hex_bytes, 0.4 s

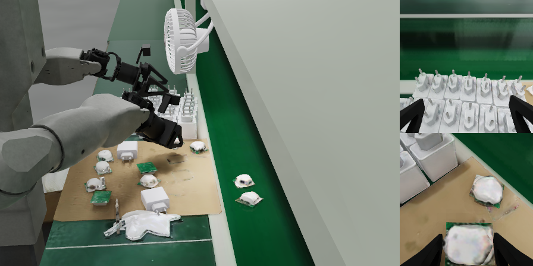R -76 625 1211, 43 71 56, 79 0 -61, 51. L -109 545 1423, 92 37 8, 8 0 -100, 89. Camera 678, 0 44 90, 100 0 0

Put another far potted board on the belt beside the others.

84D98F8658097F58017FB80080080080080080002D
